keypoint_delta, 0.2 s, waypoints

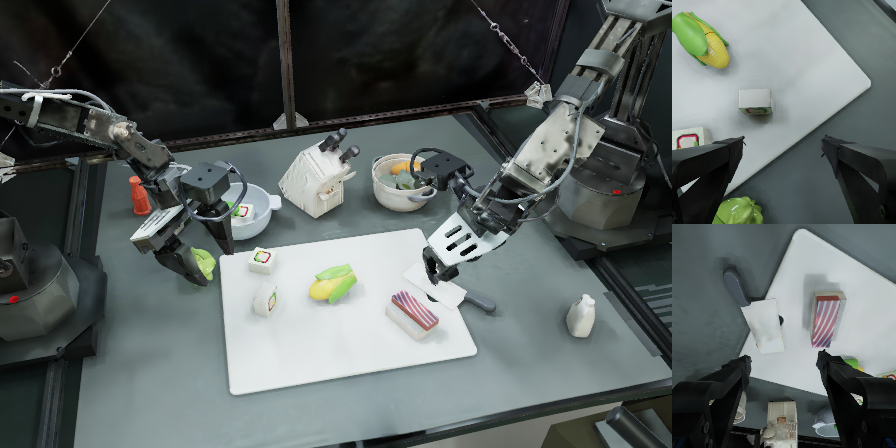R 164 601 598, -23 92 32, -80 1 -60, 59. L -174 601 599, 49 84 -22, -42 0 -91, 57. Camera 708, 0 66 75, 100 0 0

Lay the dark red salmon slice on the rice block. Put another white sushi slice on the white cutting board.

R510486509494502493501499499 L488492501499500497501500506
